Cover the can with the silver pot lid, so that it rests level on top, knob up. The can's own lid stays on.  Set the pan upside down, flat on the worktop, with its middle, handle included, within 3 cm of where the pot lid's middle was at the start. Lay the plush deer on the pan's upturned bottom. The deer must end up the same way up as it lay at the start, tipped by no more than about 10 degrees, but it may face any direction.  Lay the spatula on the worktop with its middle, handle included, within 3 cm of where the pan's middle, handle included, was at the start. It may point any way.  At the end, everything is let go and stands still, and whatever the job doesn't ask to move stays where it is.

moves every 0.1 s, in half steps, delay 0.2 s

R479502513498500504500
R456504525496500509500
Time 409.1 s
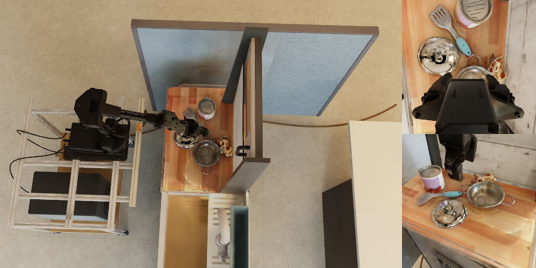C575 R498831333524596516403524503047

R451526527488500517490
R459540530488498519490
R466542529490498518494
R479528517494498513500
R492528509496498509500
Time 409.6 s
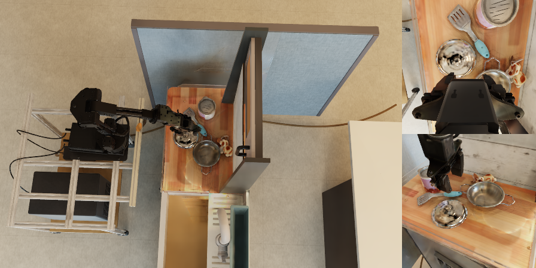C575 R488837338513599507401512504038

R496530505493500510500
R495530507493498510500
R495526507496498509500
R495522507497500507500
R498516505
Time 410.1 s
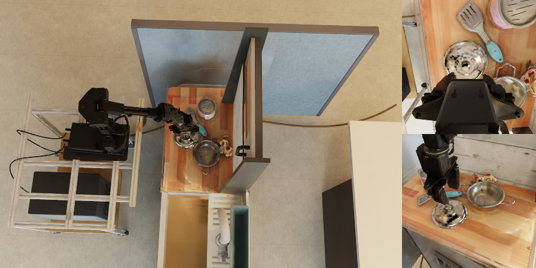C575 R487843338505600502400505503038

R498514505498498504500
R498516504498498505500
R498516505498500505500
R498516505
R500510504
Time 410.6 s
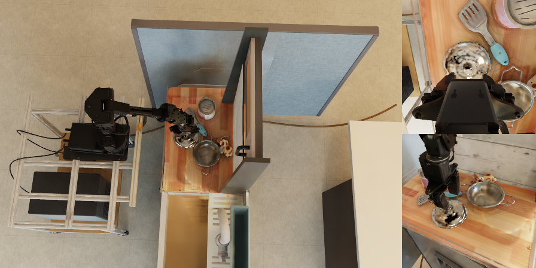C575 R487847338501600500400501504038

R498504504
R498502504
R498502505
R498502504
R498502505
R497502503
hold
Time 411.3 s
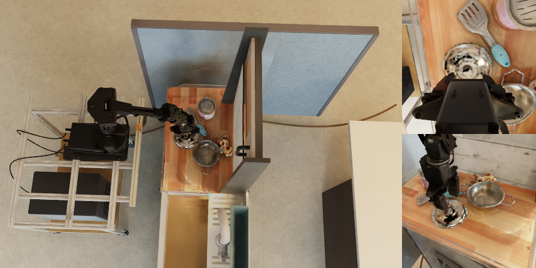C575 R487848339501600500400501504038

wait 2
R499512502499500502500
R500520500
R497522501
R498514499
R498512499
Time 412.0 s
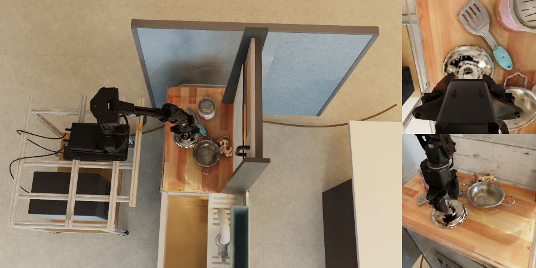C575 R487851339501600500400501504038

R498514499
R498514499
R498508499
R498508499
R496510498
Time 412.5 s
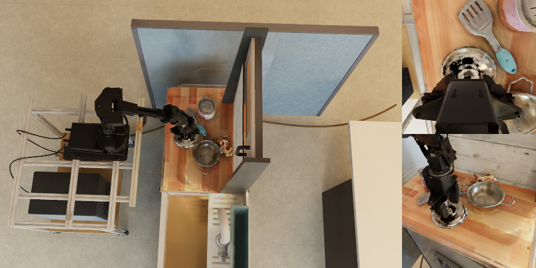C575 R487853339500600500400500504038

R498506499
hold
hold
hold
R500500500498500499462
R500500500498500499462
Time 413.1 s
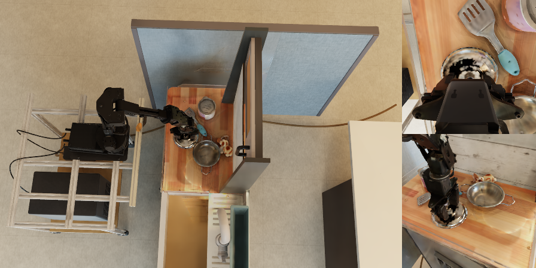C575 R486855339500600500400500503038

R500502500500498500478
R498502499500500500484
R497500501500500500484
R500500500500498500484
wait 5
R492480509
R483462519
R488430519
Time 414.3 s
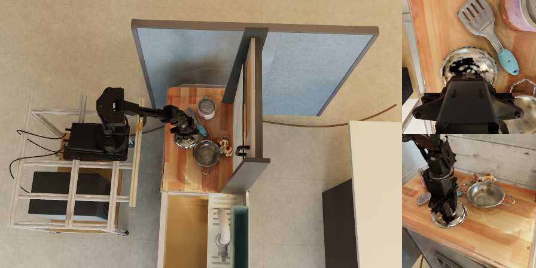C575 R486854339501600499400501503017

R501404513
R530412531
R557428555
R558460562
R551488559
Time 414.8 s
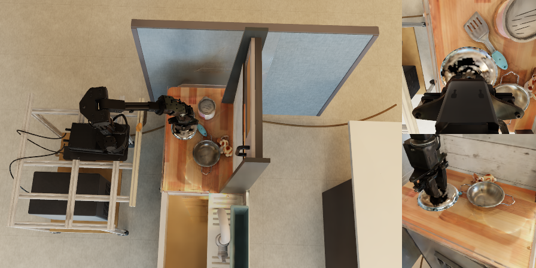C575 R489836346501600499400501504017

R547498553
R528498532
R521502527
R524504530
R526506531
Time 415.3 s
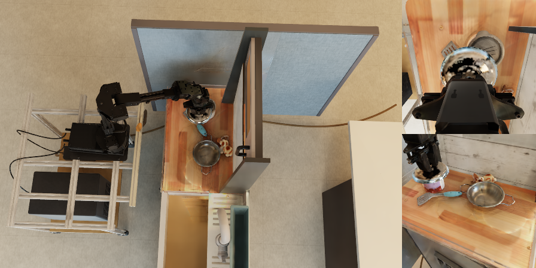C575 R499836357501600499400501503017

R517504525
R512500516
R509504510
R505506509
R505508509
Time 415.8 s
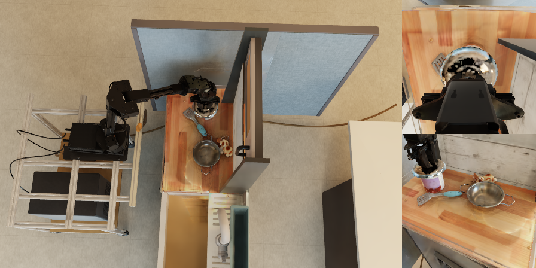C575 R504838362501600499400501502017

R505508509
R504502506
R504502506
R505506504
R505504504
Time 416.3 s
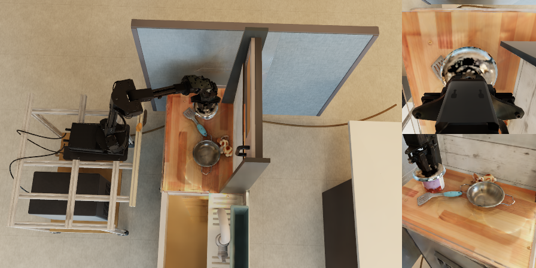C575 R504841363499600498400499502017

hold
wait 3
R502502501500502500517
R500500500500502500517
R500500500500502500513
hold
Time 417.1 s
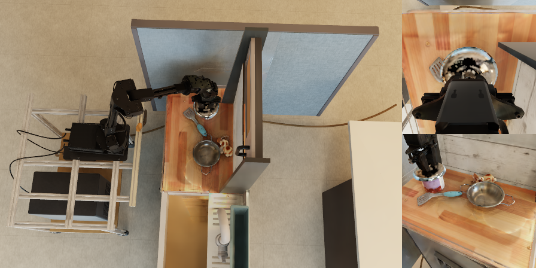C575 R505841363500600499400500503030

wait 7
R501496478502500501500
R500492456504500500500
R501490437514502497500
R501494418523506497500
R503494427521508496500
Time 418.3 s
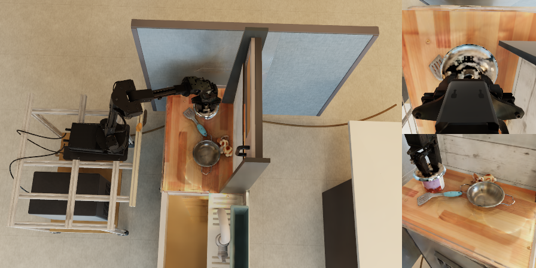C575 R504841359499600503400499501032

R504496430522510494500
R501500428527506494500
R501502428522508494500
R502502426521510496510
R501504424524508495510
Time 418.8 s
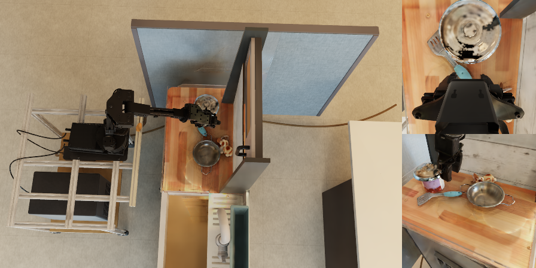C575 R504842342500597524400499505032

R498504429521508496506
R494508428524508500505
R494508428528506501505
R495508430524508500500
R498506429523506497500
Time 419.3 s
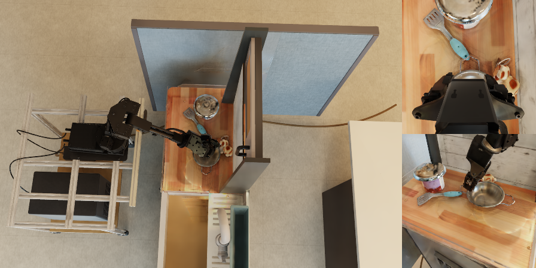C575 R504845327504590544400500508045

R498504434523504497500
R498504436520506498500
R498502454514506497500
R498500464510504498500
R498498469512502497500
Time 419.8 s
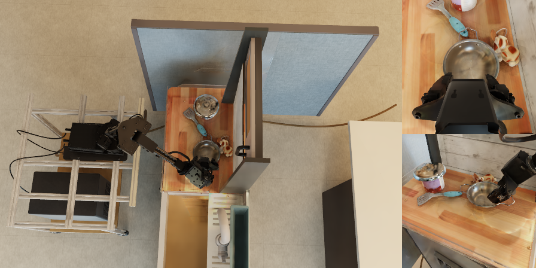C575 R503847313507581559401499512046

R498498469511502496500
R497498472508502497500
R497496477508502497500
R498496484
R499496482505500498500
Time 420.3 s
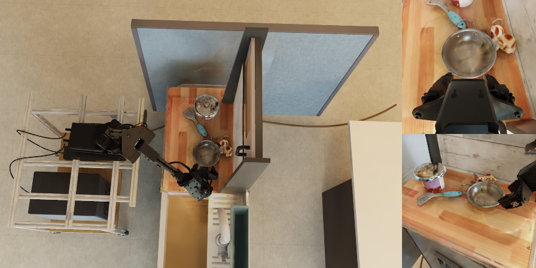C575 R503847308507576565401499513046

R497494481505500498500
R499496478506502496500
R497496481506502496500
R497496486
R497494492
